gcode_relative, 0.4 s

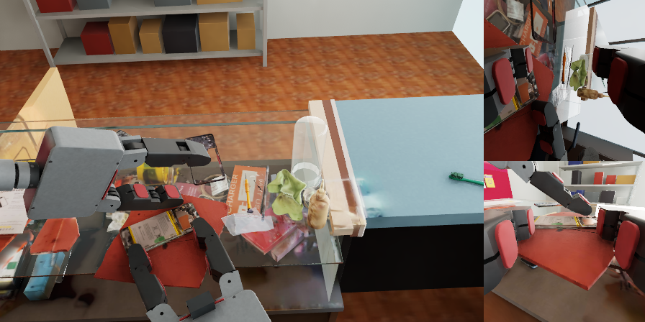R 455 144 9, 91 42 -6, 42 -91 0, 106. L 575 112 65, 43 -74 -51, 5 -55 83, 106. Camera -3 -2 676, 71 0 -71, -3 -100 -3

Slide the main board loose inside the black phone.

T2 G91 G1 X-3.7 Y-1.6 Z-0.6
